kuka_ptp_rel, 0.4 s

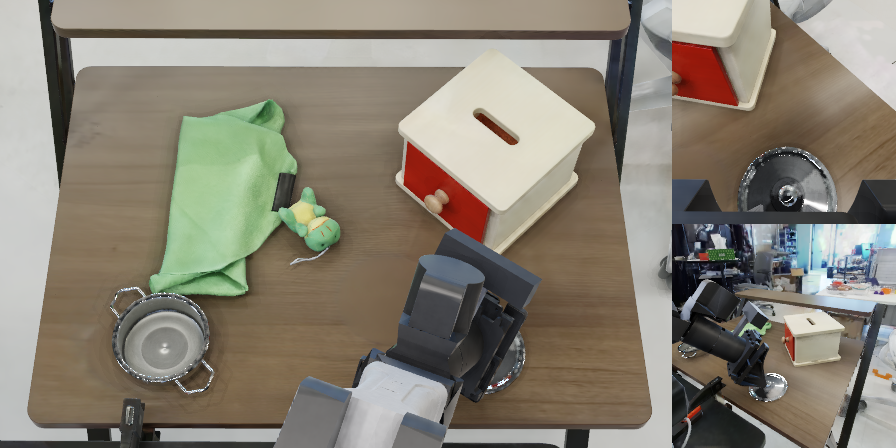R joints -19 119 59 16 12 9, 434 -178 27, 61 -42 -67, -55 -83 2, 37. Camera -16 -63 1056, 50 2 -87, 4 -100 0

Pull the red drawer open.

PTP_REL {A1 6.94, A2 3.95, A3 9.78, A4 -6.91, A5 8.53, A6 6.57}
GRIP(37.1)
